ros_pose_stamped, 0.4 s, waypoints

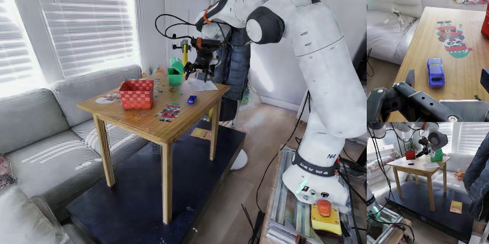R 531 -85 83, -15 87 -47, 99 17 0, 87. Camera 145 670 366, 44 -73 -52, -86 -51 1
pose: {position: {x: 0.5307, y: -0.0852, z: 0.0826}, orientation: {x: -0.552, y: -0.655, z: -0.335, w: 0.393}}
gripper: {position: 0.0872}

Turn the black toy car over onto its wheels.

pose: {position: {x: 0.5268, y: -0.0868, z: 0.0889}, orientation: {x: -0.550, y: -0.657, z: -0.331, w: 0.396}}
gripper: {position: 0.0871}
